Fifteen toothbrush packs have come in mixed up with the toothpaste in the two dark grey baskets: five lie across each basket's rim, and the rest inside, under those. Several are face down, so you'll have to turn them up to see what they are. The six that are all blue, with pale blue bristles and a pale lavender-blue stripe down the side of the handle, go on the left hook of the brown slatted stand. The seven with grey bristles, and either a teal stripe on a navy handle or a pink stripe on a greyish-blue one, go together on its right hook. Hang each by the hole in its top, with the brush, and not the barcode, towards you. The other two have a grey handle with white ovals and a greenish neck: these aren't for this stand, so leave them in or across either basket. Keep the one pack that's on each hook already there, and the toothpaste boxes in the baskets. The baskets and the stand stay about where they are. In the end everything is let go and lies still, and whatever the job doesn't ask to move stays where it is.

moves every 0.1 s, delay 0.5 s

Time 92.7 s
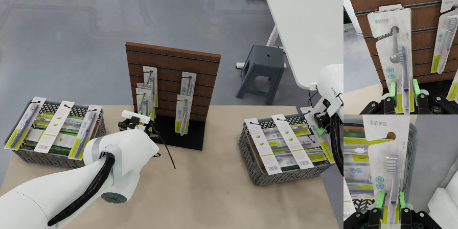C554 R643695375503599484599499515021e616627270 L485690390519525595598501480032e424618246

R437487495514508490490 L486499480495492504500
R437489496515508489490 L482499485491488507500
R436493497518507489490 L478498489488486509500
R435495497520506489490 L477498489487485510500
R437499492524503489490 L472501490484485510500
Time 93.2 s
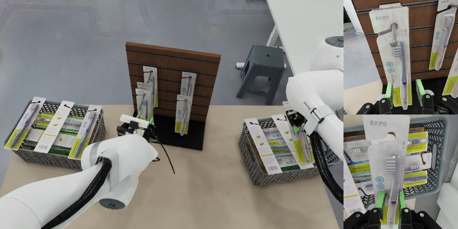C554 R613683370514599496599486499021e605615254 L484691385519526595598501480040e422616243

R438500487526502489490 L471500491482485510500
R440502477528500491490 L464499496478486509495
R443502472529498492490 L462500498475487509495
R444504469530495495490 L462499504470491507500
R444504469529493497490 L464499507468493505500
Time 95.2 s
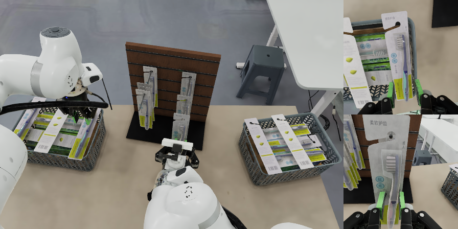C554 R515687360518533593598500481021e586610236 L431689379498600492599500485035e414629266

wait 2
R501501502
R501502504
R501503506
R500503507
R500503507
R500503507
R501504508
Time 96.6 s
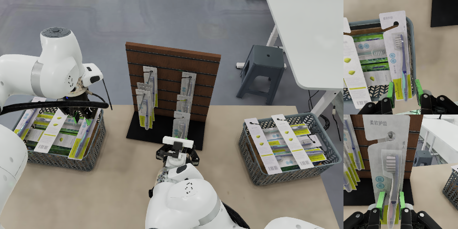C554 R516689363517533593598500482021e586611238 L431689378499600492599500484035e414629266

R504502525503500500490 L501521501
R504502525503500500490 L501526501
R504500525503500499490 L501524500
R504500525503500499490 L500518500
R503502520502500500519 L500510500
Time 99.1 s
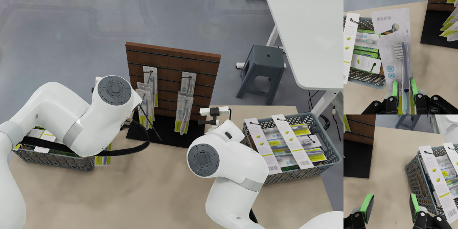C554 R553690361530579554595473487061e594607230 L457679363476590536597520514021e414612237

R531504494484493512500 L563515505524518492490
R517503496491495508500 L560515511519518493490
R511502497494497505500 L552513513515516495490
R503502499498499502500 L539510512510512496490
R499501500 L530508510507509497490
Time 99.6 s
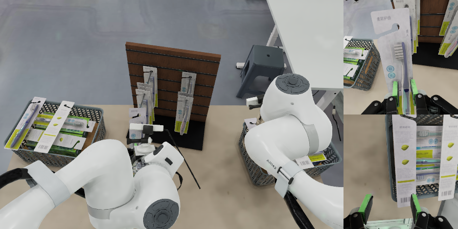C554 R583689354510599507599490510062e600607233 L486678349486559579599509511021e410609224

R498500501 L516505511504505498490
R498500500 L508505511502502499490
R498500500 L502502508
L502500502
hold
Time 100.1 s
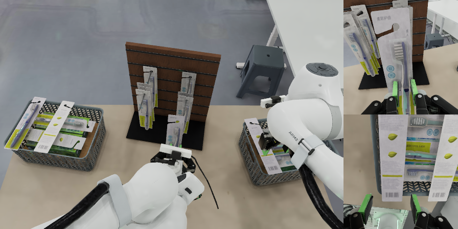C554 R592690352500600494599501516062e602609239 L512685354513535593599501485021e420612232

hold
hold
L500500501500502499490
L500501504
L500502506
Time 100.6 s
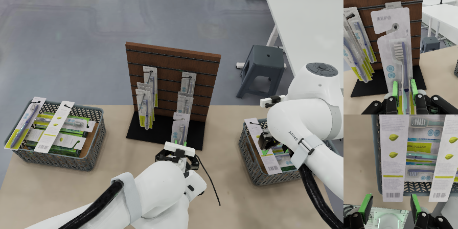C554 R591690352500600494599501516062e602609239 L515687358516532593599500483021e423614236

L502502507
L504503507
L503504508
L502504509
L503504510
L503503512
L504502515501501500490
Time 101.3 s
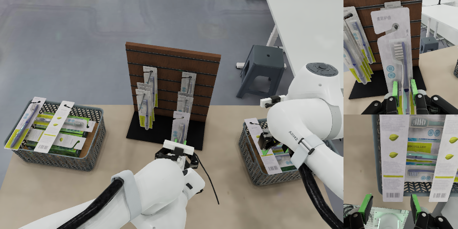C554 R591690352500600494599501516062e602609239 L515688360518532593598500481021e424614237

L505501520503501499490
L506502523505501498490
R500506500 L507503525506500498490
R500512500 L507502525506500499490
R500522501500499499500 L507500525506500499490
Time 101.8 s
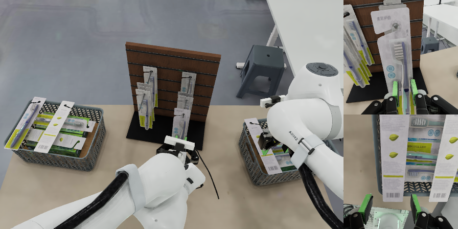C554 R591690352500600494599501516062e602609239 L516689365518532593598500481021e426617240

R500527501 L506501525506501498490
R500524501 L505501520505500499519
R500519501 L505501515504500499519
R500511500 L503499507502500499519
R500510500 L501500502500501500513
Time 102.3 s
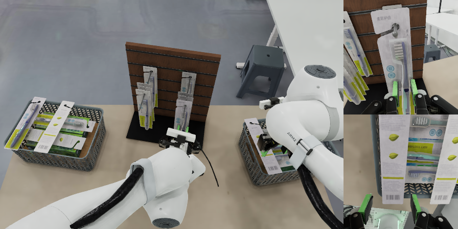C554 R591694352500600493599501516062e602609240 L518690376519523595598500481021e431621246

R500505500501501499460 L498501493
R501502500501501499460 L497500486
R501500500501500499460 L495498477499499500500
R500500499500500499460 L494497474498499500500
R500493499500500500460 L492490473490498500500
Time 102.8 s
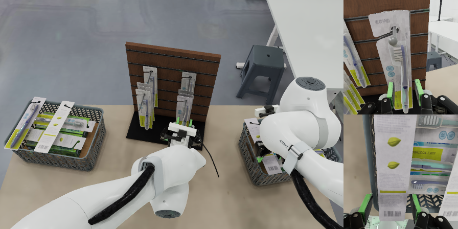C554 R591704352500600493598501517062e602610241 L520690384519517597598500480038e435625251

R500486499500500500460 L491484474484498501500
R497478498500500502490 L491476474480499502500
R494476496500499504490 L490478473479499502500
R483474491500497512490 L491481472479500501500
R475471487499496518490 L492478472481502501500
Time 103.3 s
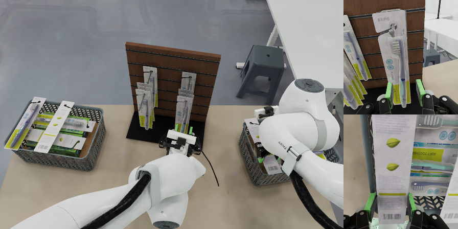C554 R591704353501600494599500517050e602609241 L518690375519521596598499481040e431621246

R462468481499494528490 L490477473482503500500
R453468479500492534490 L489477473483504500500
R444474477501490539490 L488474473483506499500
R441479476502489539490 L487473473483506498500
R439482476503489538490 L484470471482509496500
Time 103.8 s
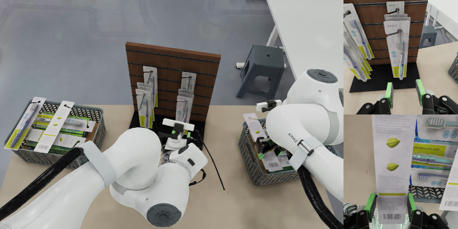C554 R586693350489599493597512519050e602608238 L515678361518551584598493483040e420613236

R440481476504490536490 L482468470482511494500
R442477474503492533490 L478465464481515489500
R443474474503493531490 L475463461480517486500
R445471474503494531490 L476466460481519482500
R446470473502496532490 L478470463484519480500
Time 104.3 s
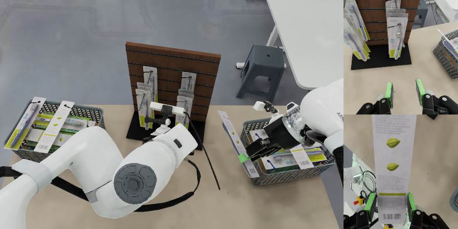C554 R559678338434573485566567534050e603607231 L509664347527572563596484478040e409609224

R447472474501497536490 L484479471488516482500
R447474476501498539490 L487484475491513485500
R455483482500500538490 L493489484495508490495
R461490486499502536490 L496492489497505494500
R473495490499503529490 L499498495499502498500
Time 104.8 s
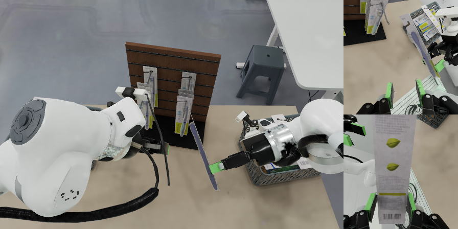C554 R529664324406524475511590543050e602607231 L498645328559577527580452463040e394607213

R479499493498503524490 L501499498
R487499497499502515490
R491499497499501509490
R496498499500501503490
R499498500
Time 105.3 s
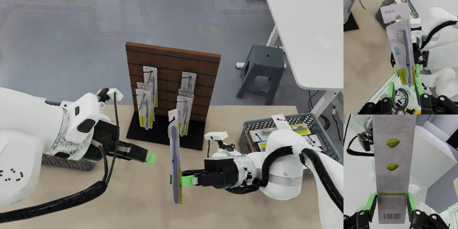C554 R506654312412461474453578542050e598609240 L493639319575565507562433458036e385608210

hold
hold
L504503501
L509507501
L517512503
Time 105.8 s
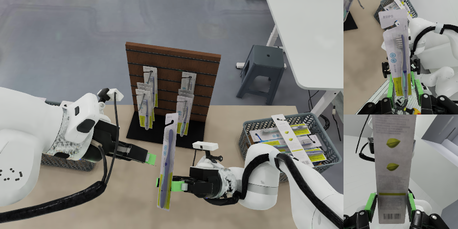C554 R500654310421443477439567542049e594613248 L493638319576565507561433458036e385608210

L521514504
L519512504
L514509504
L509505503
L507504503
L505502502501500500464
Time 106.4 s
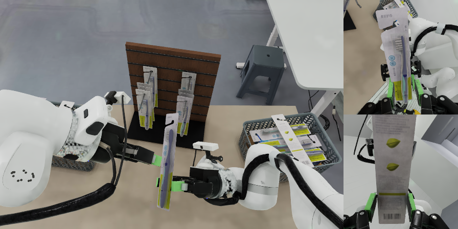C554 R501654310421443477439567542049e594613248 L497642319576565507561433458036e387608211

L502500501501500500464
L500499500500499500467
L500500499500500500476
R500500500500500500520 L500500499500500500479
R500500500500500500520 L500500500500500500479
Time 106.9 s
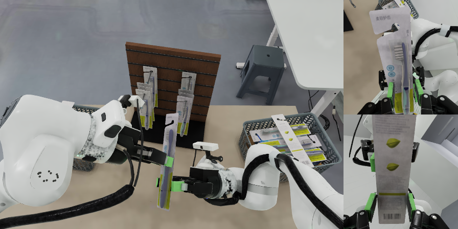C554 R500654310421443477439567542050e594613248 L503646321576565507561433458034e391608214

R506504501500500500520 L500500499500500500479
R511508503500500500515
R514510503500499499506
R513508503501498498500
R504497503503496491500
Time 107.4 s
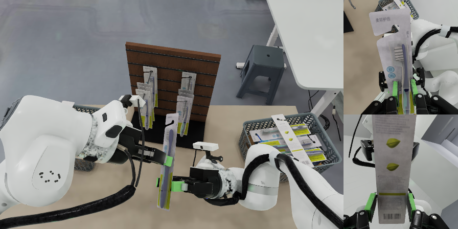C554 R501654310421443477439567542052e594613248 L504646321576565508561433457021e391608214

R498488504504494485500
R504486508504494476500 L500501503501498503490
R514491511504495471500 L500503506503495506490
R536504519503498466500 L503509512509490513490
R548511522503499463500 L506514517513487518490
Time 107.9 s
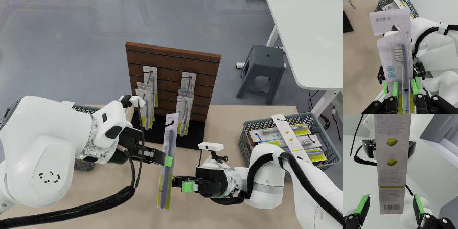C554 R505657312419446476441569542070e596613249 L503646321576565508561433457021e391608214

R559520524501502464492 L510522522516484520490
R561522523500504467492 L510526526518482520490
R561526522499505471494 L510529528519483517490
R561525521498506472500 L512528525519485514490
R562526521498507473500 L509527524518488509490
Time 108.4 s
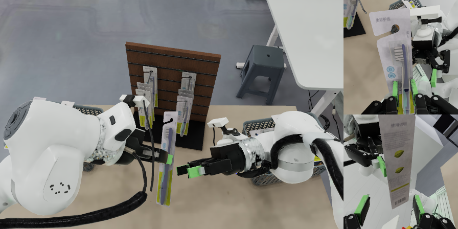C554 R513654319406492468477587545070e600608237 L504648324566573520573445459021e394607214

R562526520498507474500 L509526522518490505490
R563526519497508474500 L507524519517493502490
R564525520497508473500 L506522519516494501490
R564523520498509471500 L506521519516495500490
R565521519497509470500 L507520520516496500490
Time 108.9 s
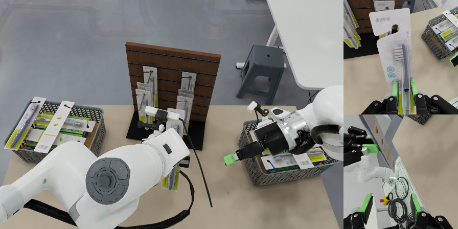C554 R545666332413545477532584544061e604607232 L509662336532576557594482471021e405607217

R567518518498510467500 L508522523518497500490
R568516520498510465500 L508522525519497499490
R562516520499508468500 L508521524517498499490
R557517519500505473500 L507518521515498499490
R549518517500503481500 L505509518509499499490
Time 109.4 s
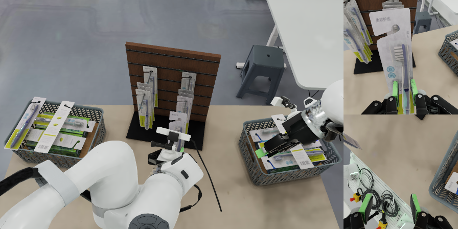C554 R578678343443581488574558533061e606608235 L512675346521558579598494479021e412609225

R541515514500502486500 L505504514504500500490
R526510509500501492500 L502498508
R517508506500501495500 L500498504
R507503502
R505502501
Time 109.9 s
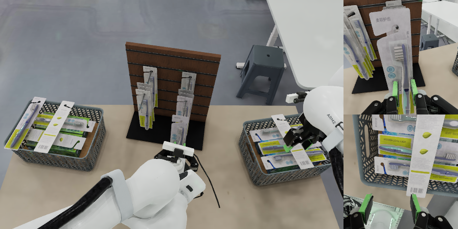C554 R609687354491599493597510521061e605609240 L514687356517534592598500482021e420613236

R502501501
R502501500
R502501500
R502501500
R502501500
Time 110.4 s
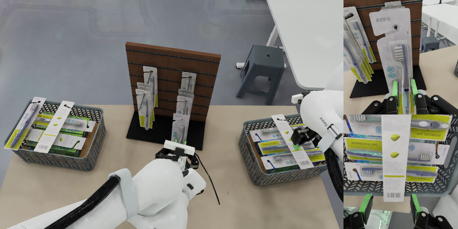C554 R619690357502600494598500519061e606610244 L515687359517533593598500482021e421614238

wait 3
L501500502
L501501505
L501502507
L501503507
L502503507
L502504508
R500506500 L502505509
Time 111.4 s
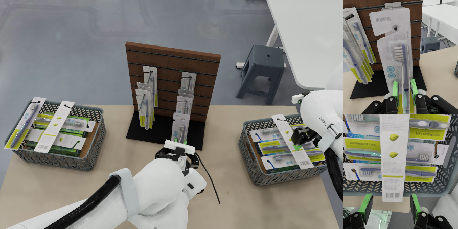C554 R620691357502600494598499519061e606610244 L515687360517532593598500482021e422614239

R500512500 L502504510
R500522501 L503502513500499499490
R500526501 L504501516501499499490
R500524500 L506502522502500500490
R500519500 L506502525503501500490
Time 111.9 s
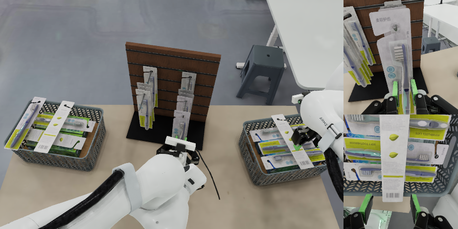C554 R620691357502600494598499519061e606610244 L516689364516532593598501483021e423616242

R500511500 L506501527503500499490
R500509500 L506500526503500498490
R500505501501500501460 L506500521503500499519
R499502500501500501460 L504500517502501499519
R499500500500500501460 L502500508501500499519
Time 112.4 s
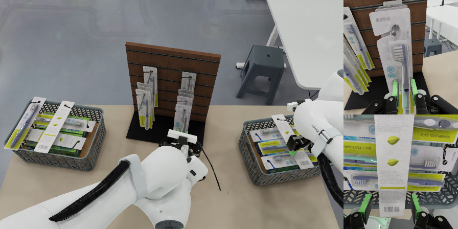C554 R620701357502600493598499519061e606611246 L517690372516530594599501483021e426620247

R499500500500500501460 L501498503500500499513
R499493500500500501460 L498500491
R499487500500500501460 L496500483
R491481495500500504490 L493498474498500500500
R482480491500499509490 L492494471496500500500
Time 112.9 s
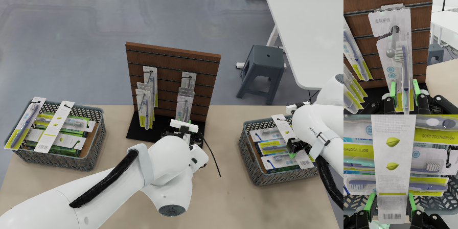C554 R620704357502600494598500519050e606611246 L519690383516525595599501483032e429625254

R468477485501498517490 L489486469488500500500
R458474482502497522490 L488479467481500501500
R447473479502495529490 L486471466479501501500
R440475478503494533490 L484473466480502501500
R439479479503493534490 L485477466481503501500
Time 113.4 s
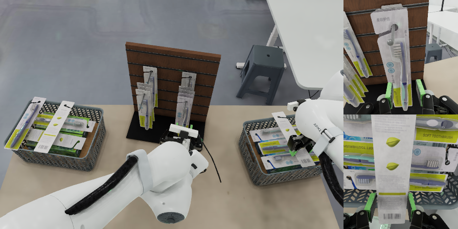C554 R617699357497600494598504519050e606610244 L519690376517527595599500483040e427622250

R439481477504492533490 L485474468482503500500
R438480476504492530490 L485473470483504499500
R439480476504493528490 L485475470483506499500
R439478475504493526490 L484472472483508497500
R439477475504494526490 L484470471483509495500
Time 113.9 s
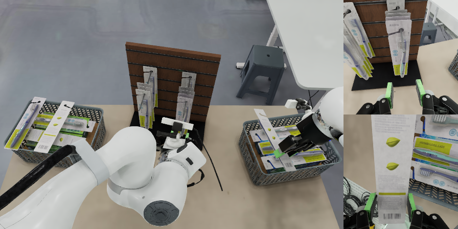C554 R592686346452587493583548528050e607608235 L513678360518554582598494482040e417613236

R441477475503495526490 L482468467482513490500
R441477475503495527490 L481467464481515487500
R441478476503495528490 L477466462480519481500
R440479478503496529490 L477465460480521479500
R439481480502497532490 L481472468485518480500
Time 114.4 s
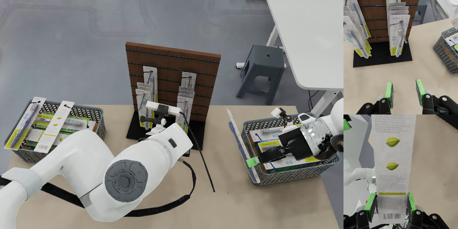C554 R560675333416552487543581541050e606606229 L506663345528574561596484476040e408608220

R439482482501497534490 L486479476489514482500
R445487487499498534490 L493487484493509488500
R452490491499499532490 L494492488496506493500
R464493495499500527490 L498495494498502497500
R472495496498500522490 L500498497
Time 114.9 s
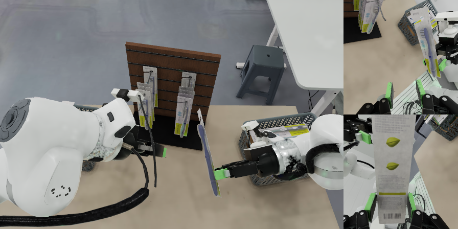C554 R529662319402504479494589546050e604607229 L496645327563574522576448461040e396607209

R483495499499500514490
R489497499499500508490
R496497500
R498498500
hold
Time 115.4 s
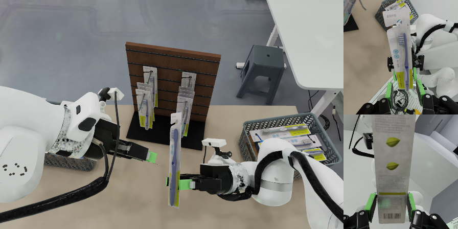C554 R505657312416452477446573543050e596611245 L493640320576565507561433458040e391608208

hold
L505503500
L509506501
L517512502501500500500
L521515504
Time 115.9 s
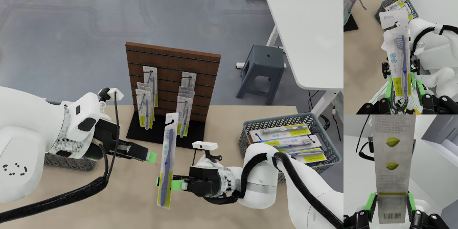C554 R501655312421443477439567542050e593614250 L493640320576565507561433458040e391608208

L520513504
L515510505
L510506504
L508505503
L505502502500500500460
L502500502500500500460
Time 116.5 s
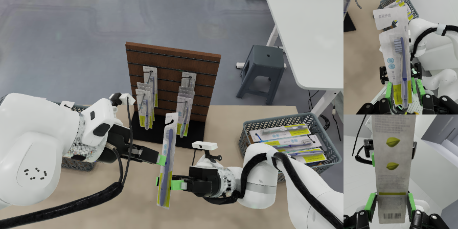C554 R500655312421443477439567542050e593614250 L500645321576564508561433458040e393607210

L501499501500500500462
L500500501500500500471
R500501500500500500520 L501500500500500500479
R500501500500500500520 L501500501500500500479
R506505502500500500520 L501500500500500500479
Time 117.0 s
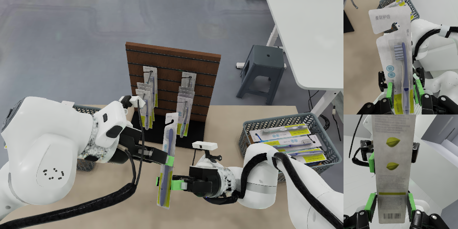C554 R500655312421443477439567542050e593614250 L503648322576564508561433458033e395607213

R513509503500500500514
R515511504503499499506 L497499503501498503490
R512510504505499498500 L494499506502496506490
R501505507514497492500 L489501514506490514490
R495503509521497487500 L485504519509486520490
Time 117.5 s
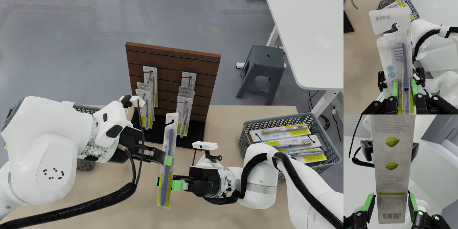C554 R501656312421443478439568542059e593614250 L504648322576564508561433458021e395607213

R500505516528497479500 L483509525513482524490
R507510518531498475500 L482514529515480525490
R529518523529499472463 L484523532518480523490
R543522526526500471463 L487527530520482520490
R558528528521500473466 L488532527522486513490
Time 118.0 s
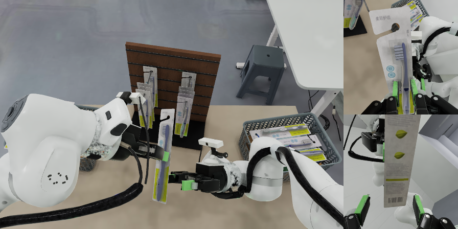C554 R504660315418452470444566550070e594615252 L500648327566573518573444460021e397607212

R561526527518499475475 L488534524523489509490
R563526527514498476484 L489533521521493504490
R564525528513498476493 L490528520519495501490
R564522530513496476500 L491522520516498499490
R564521531513496475500 L491521517515499499490
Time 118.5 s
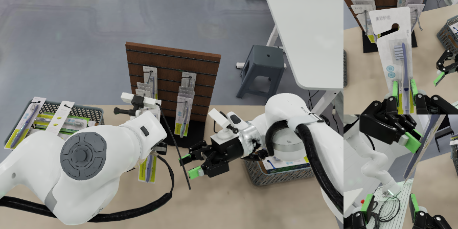C554 R517667327410513459471551581053e598612248 L492658341522580556597488479021e404607212

R564519533512495473500 L493518516513501498490
R564518534512494472500 L494517515513501498490
R563517537511493471500 L494517517512502497490
R562517539512493470500 L495517518512502497490
R562515541512493470500 L495517519512503498490
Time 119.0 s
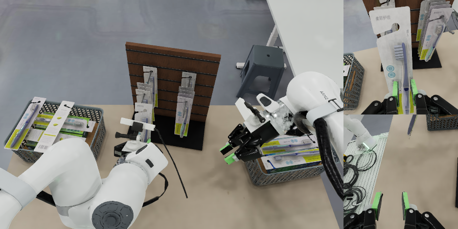C554 R549679343427560467487535593032e601612249 L486673352511559580599500487021e408607216

R561514541512492470500 L495517519511503498490
R558515541511493474500 L499511515507502498490
R556516541511494476500 L502505513503501499490
R547514533508496482500 L503499507
R539512526506497486500 L501499502
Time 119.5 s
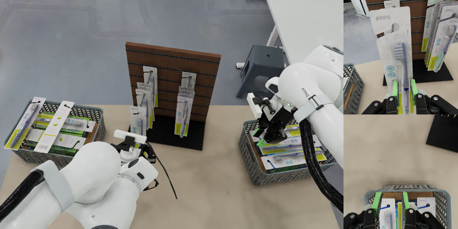C554 R582688363471594481490517598032e600616256 L482683360514540591599500485021e409608224

R525509517503498493500
R517507511502499496500
R507503504
R504501502
R502501500
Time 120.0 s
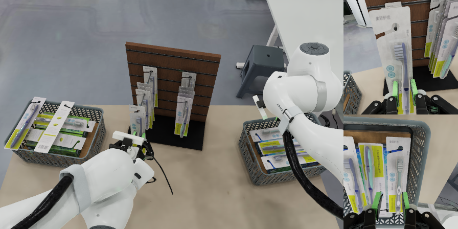C554 R608695383512599500484502599032e598620262 L481687366516532593598500483021e410610231

R502501500
R502501500
R502502500
R502501500
hold
